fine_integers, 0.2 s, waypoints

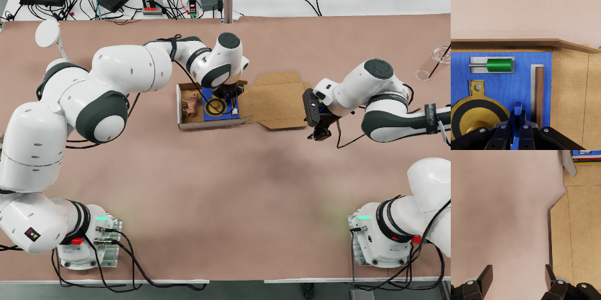R 320 -284 138, -2 25 -97, 100 7 0, 70. L 500 13 48, 0 1 -100, 9 -100 -1, 9. Camera -91 14 1037, 34 1 -94, 0 -100 -1
31969,-28398,13833,-20005,-21519,-2548,6952,49976,1337,4810,-31302,-1337,50,890

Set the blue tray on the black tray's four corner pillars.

31943,-28403,13829,-20013,-21526,-2547,6991,49958,1467,4807,-31298,-1439,63,2228
